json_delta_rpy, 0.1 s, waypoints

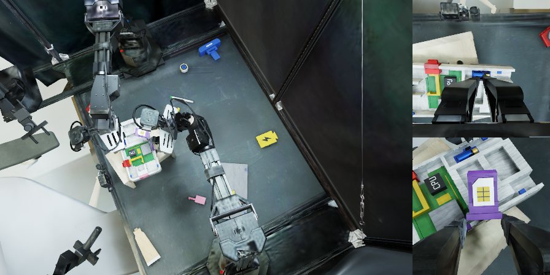R -83 33 190, -63 38 -67, 53 85 -1, 33. L -184 71 186, -13 6 -99, 2 100 6, 3. Camera -40 -298 1037, 13 27 -95, 90 -44 0

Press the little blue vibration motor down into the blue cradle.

{"right": {"position": {"x": 0.0, "y": 0.2, "z": -0.1}, "rotation": {"roll": 0.0, "pitch": 0.1, "yaw": 0.2}, "grip": 0.00}, "left": {"position": {"x": 0.3, "y": -4.0, "z": 14.4}, "rotation": {"roll": -2.3, "pitch": 0.9, "yaw": 0.3}, "grip": 0.05}}
